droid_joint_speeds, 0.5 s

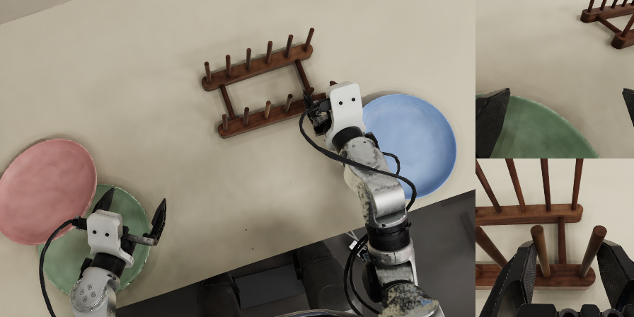R joints -21 -12 -9 -20 18 58 -3, 376 -178 69, 90 4 -44, 3 -100 -2, 45. L joints 7 33 14 -25 -29 35 -30, 282 165 56, 79 -49 -38, -47 -87 15, 84. Camera 147 31 836, 20 -6 -98, -27 -96 0

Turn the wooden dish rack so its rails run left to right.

[0.00, 0.06, 0.02, -0.04, -0.03, 0.03, -0.09, 0.30, 0.00, 0.00, 0.00, 0.00, 0.00, 0.00, 0.00, 0.00]
